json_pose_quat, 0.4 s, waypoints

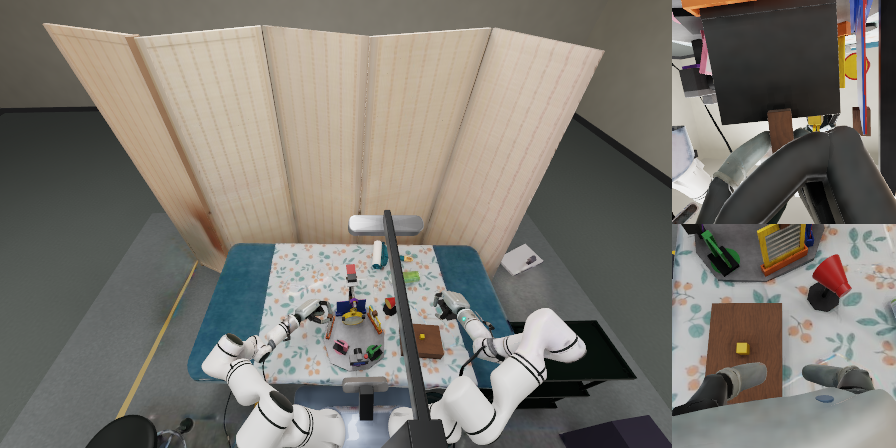R 396 -328 185, 5 50 -86, 99 -11 0, 31, tips 1 94 117, -11 124 144, -15 84 77, -31 79 71, -50 84 67. L 408 102 124, -27 -95 -15, 95 -29 12, 16, tips 24 97 118, 49 112 137, 39 79 81, 55 75 68, 71 79 61. Camera -112 74 1216, 70 -1 -72, -2 -100 -1
{"right": {"position": [0.396, -0.328, 0.185], "rotation": [0.174, -0.719, -0.644, -0.194], "gripper": 0.031, "thumb": [0.001, 0.094, 0.117], "index": [-0.011, 0.124, 0.144], "middle": [-0.015, 0.084, 0.077], "ring": [-0.031, 0.079, 0.071], "little": [-0.050, 0.084, 0.067]}, "left": {"position": [0.408, 0.102, 0.124], "rotation": [0.422, 0.631, 0.422, -0.495], "gripper": 0.016, "thumb": [0.024, 0.097, 0.118], "index": [0.049, 0.112, 0.137], "middle": [0.039, 0.079, 0.081], "ring": [0.055, 0.075, 0.068], "little": [0.071, 0.079, 0.061]}}

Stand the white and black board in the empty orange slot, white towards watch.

{"right": {"position": [0.402, -0.336, 0.177], "rotation": [0.163, -0.719, -0.650, -0.183], "gripper": 0.036, "thumb": [0.001, 0.095, 0.116], "index": [-0.011, 0.123, 0.144]}, "left": {"position": [0.408, 0.102, 0.122], "rotation": [0.421, 0.632, 0.424, -0.494], "gripper": 0.038, "index": [0.049, 0.114, 0.138]}}
